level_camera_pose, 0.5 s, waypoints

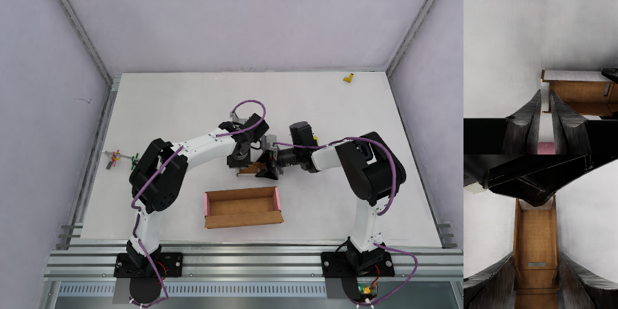R 54 928 477, -93 37 2, 2 0 100, 45. L -14 915 485, -4 92 39, 100 4 0, 9. Camera 946, -3 87 50, 100 4 0
R513732369407537502502500600045 L497729371496592539600504500009

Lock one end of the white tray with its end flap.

R512732368407538500500499600034 L497730370496593536600504500027
